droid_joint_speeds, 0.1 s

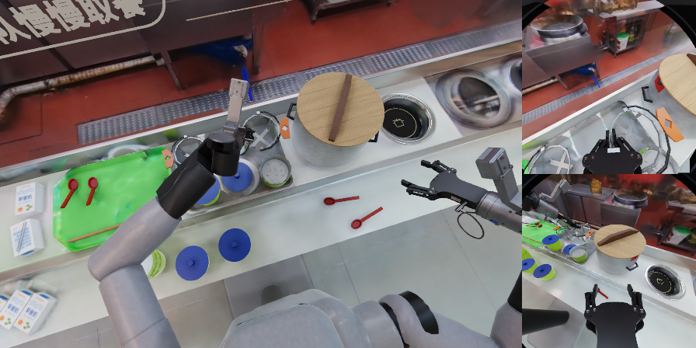R joints -64 46 106 -122 47 59 71, 262 -433 264, 76 30 -57, 38 -92 3, 70. L joints -87 15 78 -80 -121 47 52, 586 -69 159, 60 -31 -74, -49 -87 -3, 6. Camera 187 4 845, 32 -11 -94, -31 -95 0

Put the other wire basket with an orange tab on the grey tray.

[0.00, 0.00, 0.00, 0.00, 0.00, 0.00, 0.00, 0.00, 0.41, -0.29, -0.33, 0.60, 0.16, 0.02, 0.43, 1.00]
